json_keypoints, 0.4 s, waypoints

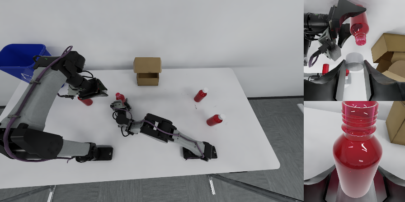R 342 183 46, 98 16 7, 15 -98 11, 56. L 299 238 221, 10 -19 -98, 97 23 6, 31. Camera -1 1 728, 44 -3 -90, -1 -100 3
{"right": {"points": [223.4, 164.3, 37.0, 336.0, 220.4, 41.5, 347.2, 145.8, 50.1]}, "left": {"points": [286.9, 260.4, 338.0, 323.8, 243.6, 222.3, 274.5, 231.7, 219.4]}}

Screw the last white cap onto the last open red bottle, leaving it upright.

{"right": {"points": [221.3, 163.8, 59.8, 329.5, 226.3, 66.6, 344.6, 158.2, 80.5]}, "left": {"points": [301.7, 250.5, 330.7, 336.4, 233.3, 214.8, 291.2, 222.2, 212.3]}}
